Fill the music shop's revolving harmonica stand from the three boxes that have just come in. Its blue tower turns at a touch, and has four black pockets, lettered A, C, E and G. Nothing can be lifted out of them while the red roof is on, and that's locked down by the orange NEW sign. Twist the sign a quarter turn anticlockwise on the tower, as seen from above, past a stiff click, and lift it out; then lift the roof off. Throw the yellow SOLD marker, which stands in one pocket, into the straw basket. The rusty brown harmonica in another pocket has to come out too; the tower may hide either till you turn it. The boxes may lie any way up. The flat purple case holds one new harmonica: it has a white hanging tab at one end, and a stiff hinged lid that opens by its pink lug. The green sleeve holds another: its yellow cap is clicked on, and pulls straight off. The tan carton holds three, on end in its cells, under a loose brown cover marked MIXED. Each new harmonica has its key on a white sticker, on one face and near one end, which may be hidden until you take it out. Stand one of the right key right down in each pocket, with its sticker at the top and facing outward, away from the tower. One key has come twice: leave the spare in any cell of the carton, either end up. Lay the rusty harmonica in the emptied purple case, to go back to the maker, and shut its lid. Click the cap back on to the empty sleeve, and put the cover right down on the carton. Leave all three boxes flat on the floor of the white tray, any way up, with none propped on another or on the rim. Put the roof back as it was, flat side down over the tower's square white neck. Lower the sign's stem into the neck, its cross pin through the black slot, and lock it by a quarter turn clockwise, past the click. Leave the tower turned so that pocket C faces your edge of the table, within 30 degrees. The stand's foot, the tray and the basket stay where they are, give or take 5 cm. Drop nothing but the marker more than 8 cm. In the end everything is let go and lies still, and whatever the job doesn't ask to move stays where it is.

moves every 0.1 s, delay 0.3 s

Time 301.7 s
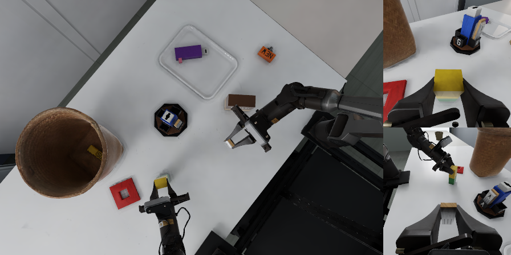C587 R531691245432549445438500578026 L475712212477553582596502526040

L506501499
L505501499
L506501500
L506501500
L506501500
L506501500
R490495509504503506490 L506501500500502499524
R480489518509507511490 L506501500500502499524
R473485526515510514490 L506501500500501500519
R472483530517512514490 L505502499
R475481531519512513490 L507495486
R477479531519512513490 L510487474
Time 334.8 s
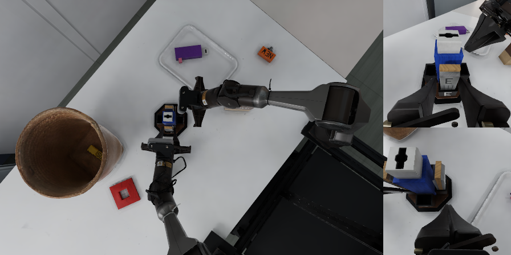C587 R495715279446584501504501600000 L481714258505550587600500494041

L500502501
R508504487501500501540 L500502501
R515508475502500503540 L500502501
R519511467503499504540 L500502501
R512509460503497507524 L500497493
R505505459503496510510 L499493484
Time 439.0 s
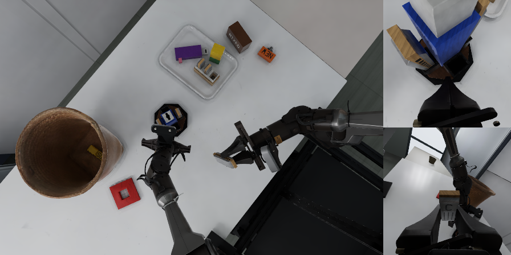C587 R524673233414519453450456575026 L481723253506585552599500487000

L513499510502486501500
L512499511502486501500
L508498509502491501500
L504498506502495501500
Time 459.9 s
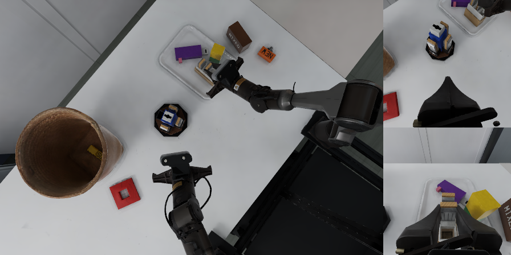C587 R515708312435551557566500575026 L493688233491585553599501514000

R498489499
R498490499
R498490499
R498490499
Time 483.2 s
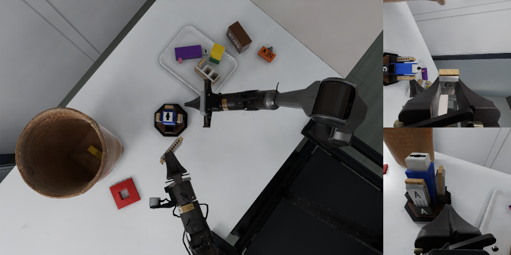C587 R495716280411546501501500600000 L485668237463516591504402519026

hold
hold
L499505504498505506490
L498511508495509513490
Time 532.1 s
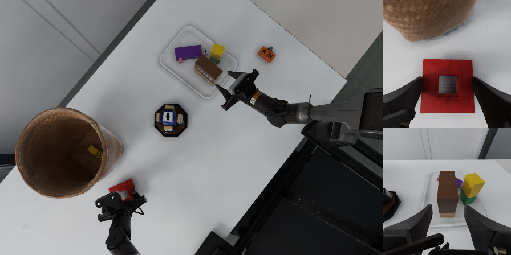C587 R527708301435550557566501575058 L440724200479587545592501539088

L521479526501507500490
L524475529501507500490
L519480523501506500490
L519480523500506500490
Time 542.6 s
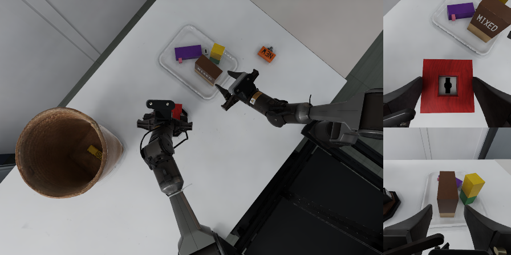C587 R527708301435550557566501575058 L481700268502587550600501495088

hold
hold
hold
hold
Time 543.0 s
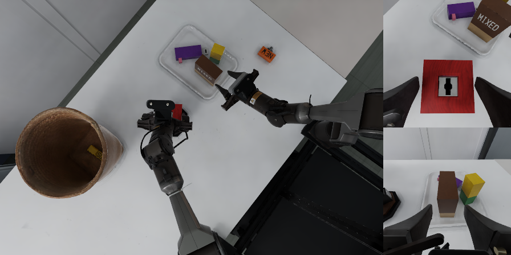C587 R527708301435550557566501575058 L481701269502586550600501495100

hold
L500489492
L500476484
L494460491504499504460
L486448500510497507460
L476446509514493510460
L470446515518490512460
L466450515519488513460
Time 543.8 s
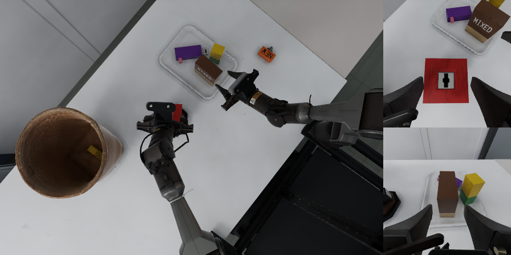C587 R527708301435550557566501575058 L481694267501585552600502495075

L466454512520487513466
L468461505520486513482
L470468500520486512500
L477477493520488511500
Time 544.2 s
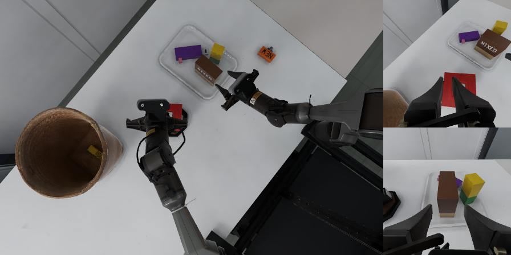C587 R527708301435550557566501575058 L473680271486574566599515505010

L484483488521489511500
L498495481522494509500
L508502478521498507500
L511501484516502504500
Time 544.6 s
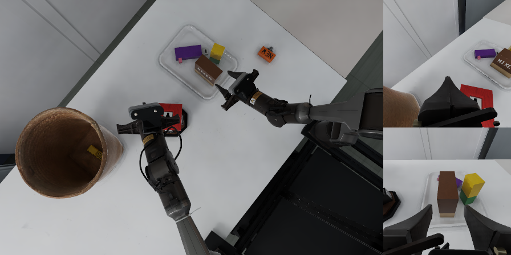C587 R527708301435550557566501575058 L466673271467556576594524523000

L514497491512504502500
L518502491510505501500
L522510487509505499500
L525518484509506497500
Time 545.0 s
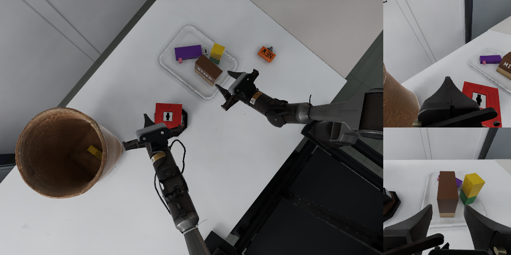C587 R527708301435550557566501575058 L467677264461540583592526531000

L519512489507505498500
L519514490505505497500
L520517490503505496500
L523525488502506494500
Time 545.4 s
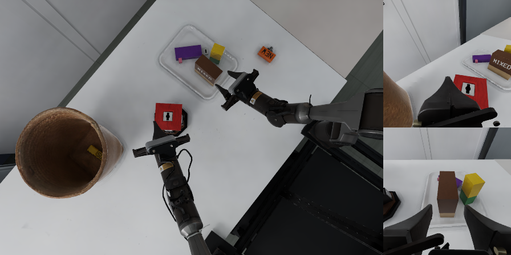C587 R527708301435550557566501575058 L474683259466534587593522528000

L518519492502505496500
L518523493500505495500
L518528492499505494500
L520535490497505492500
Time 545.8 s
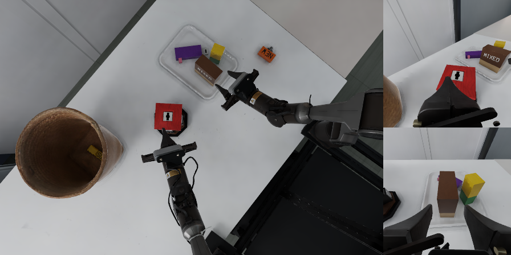C587 R527708301435550557566501575058 L479690255471534590596517524000

L516527493498504494500
L515528493497503494500
L515531492496503494500
L516536491495503493500
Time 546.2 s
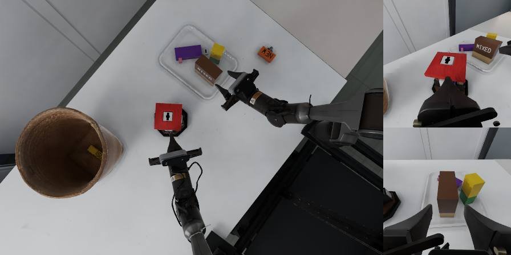C587 R527708301435550557566501575058 L484699251477537590597511520000

L513529493496503494500
L509525501497503495500
L505521508499502497500
L503519511499502497500
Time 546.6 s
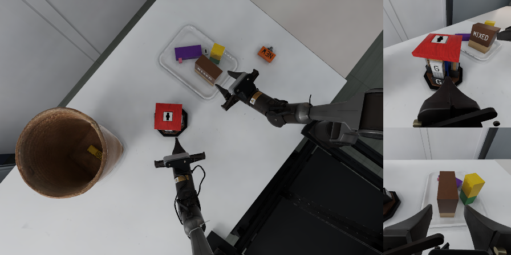C587 R527708301435550557566501575058 L488710248481544588598506518000

L502510510
L500504512
L499502513
L499503513
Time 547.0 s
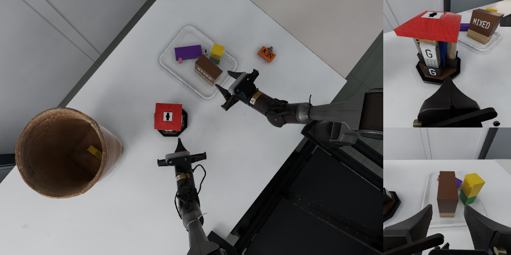C587 R527708301435550557566501575058 L490718248485548586599503516000

L500503512
L501503511
L501502511
L500502512
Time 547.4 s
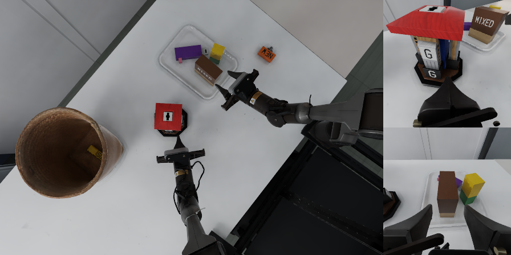C587 R527708301435550557566501575058 L489720251485548586599502516000

L500500510
L500499507
L501498505
L501498504
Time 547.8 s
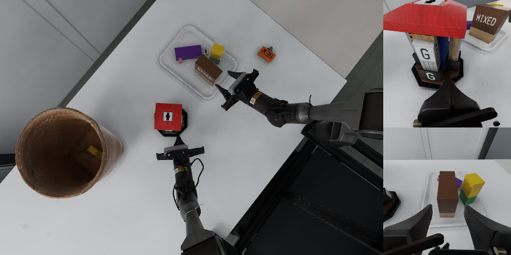C587 R527708301435550557566501575058 L488722253485548587599502516000

L501497504
L501497504
L501497504
L501497504
L501497504
L501497504
L501498504
L502499502
L502499501
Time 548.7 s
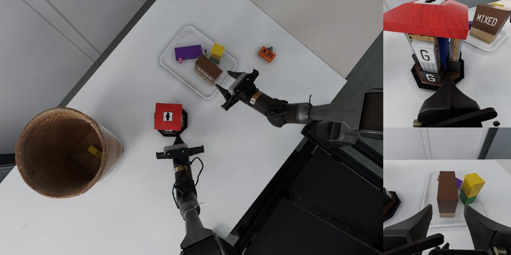C587 R527708301435550557566501575058 L488722254485548587599502516000

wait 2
L496500500
L490500500
L486500499
L483500498
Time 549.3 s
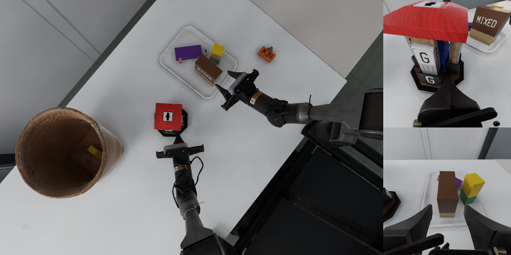C587 R527708301435550557566501575058 L488722255485547587599502516000

L482500498500499501500
L481500499
L480500500
L480500501
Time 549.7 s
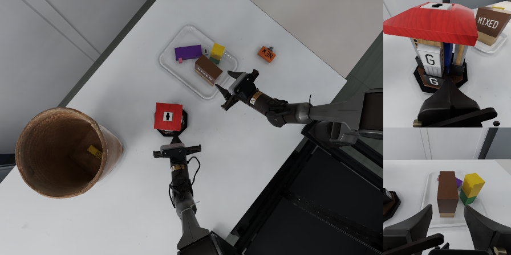C587 R527708301435550557566501575058 L485721255487546588599502514000

L480500502499498500500
L481501504
L481501505
L482501505
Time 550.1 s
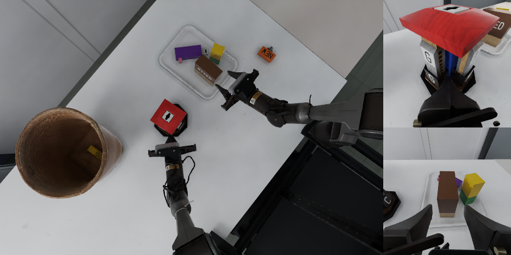C587 R527708301435550557566501575058 L481721256487546588599502514000

L483501505499498500500
L483501506
L487501503
L492501501
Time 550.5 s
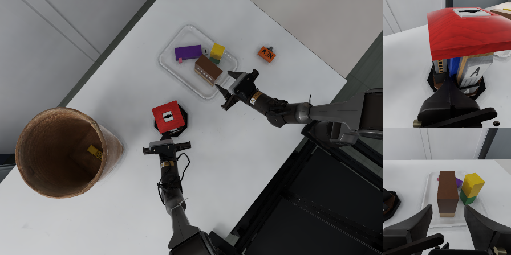C587 R527708301435550557566501575058 L476721258486546588599502515000

L495497491
L495494484
L494493482
L493486477
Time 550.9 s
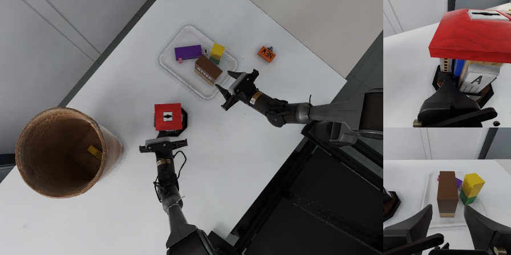C587 R527708301435550557566501575058 L473721260485546588599502516000

L493480473
L495484479
L497490488
L498496494
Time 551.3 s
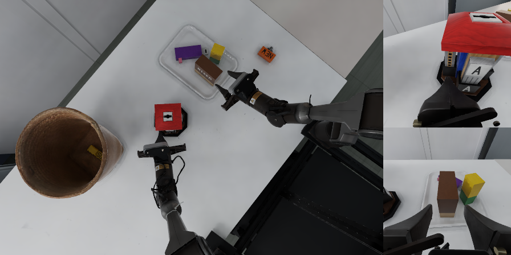C587 R527708301435550557566501575058 L472719254485547587599502516000

L498498496
L498498496
L498498496
L498498496
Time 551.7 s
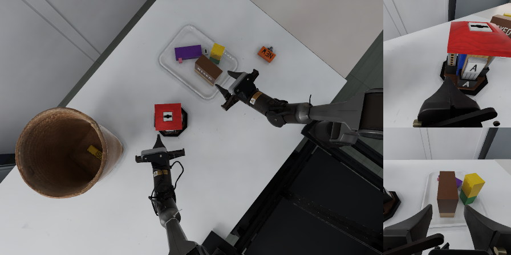C587 R527708301435550557566501575058 L472716251485546587599502516000

L498498496
L498498496
L498498497
L499499498
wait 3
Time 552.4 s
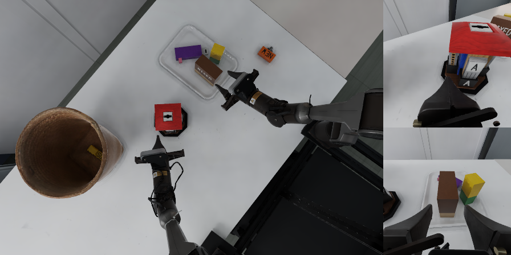C587 R527708301435550557566501575058 L471715250485546587599502516000

hold
L514500498500498500500
L529500497500496500500
L537500497500496500500
L542500499500496500500
L542500498501496500500
L540500498501496501500
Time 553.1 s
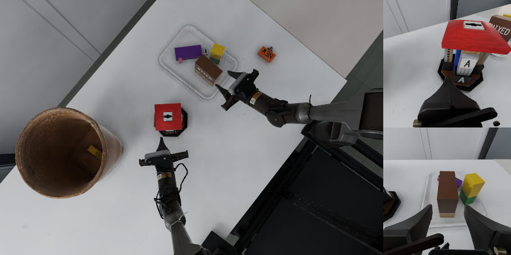C587 R527708301435550557566501575058 L476715249482547586598501520000

L525506506501496501500
L511511515500497501500
L499516522
L494520526
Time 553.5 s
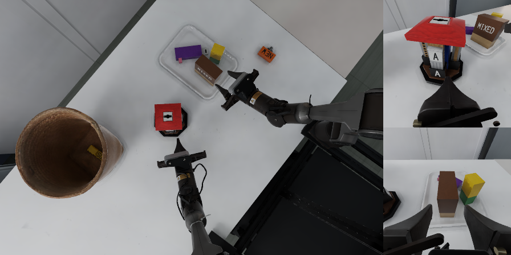C587 R527708301435550557566501575058 L490716248479547586597501523000

L495514519
L499509510
L497505504
L492503502500499500500
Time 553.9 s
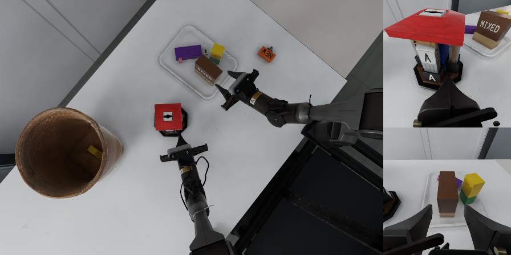C587 R527708301435550557566501575058 L489720254477546585597501526000

L489503501500496500500
L486503500500493500500
L485502501500491500500
L484502501500490500500
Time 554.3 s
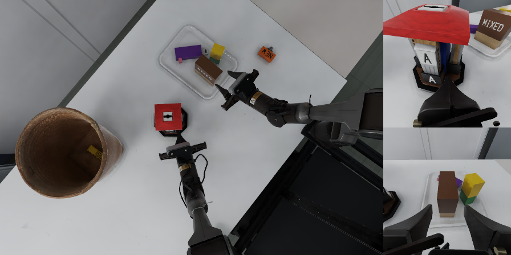C587 R527708301435550557566501575058 L488721255476546585596501526000

L484502503499490500500
L485503504499490500500
L487504506499491500500
L487504506499491500500
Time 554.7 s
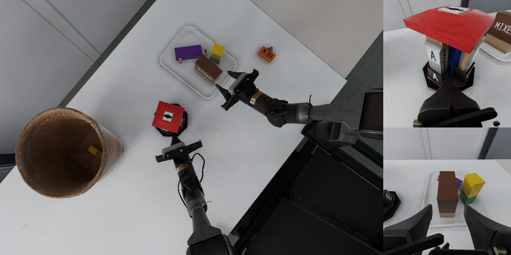C587 R527708301435550557566501575058 L483721254468546583593501536000

L488504506498492500500
L488505506498492499500
L493506504498495499500
L498507503
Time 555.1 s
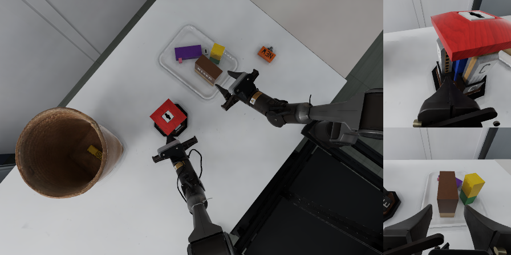C587 R527708301435550557566501575058 L478720255458545579589501546000

L504502495
L507499489
L508498487
L508491482
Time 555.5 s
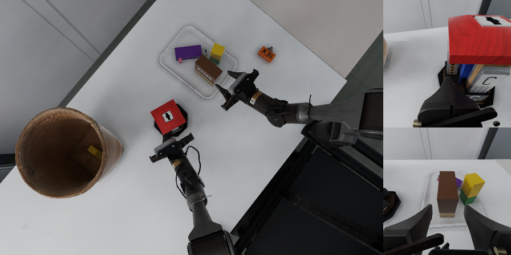C587 R527708301435550557566501575058 L475720256454545576586501552000

L508484477
L506488483
L504495492
L502501498
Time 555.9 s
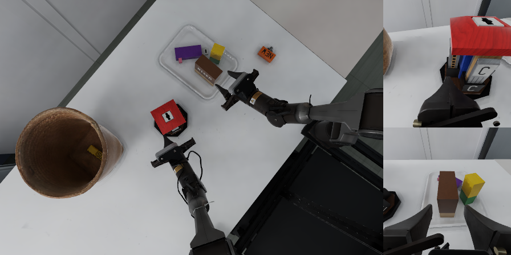C587 R527708301435550557566501575058 L477717250454546576586501552000

L501503499
L501503499
L501503499
L502503499
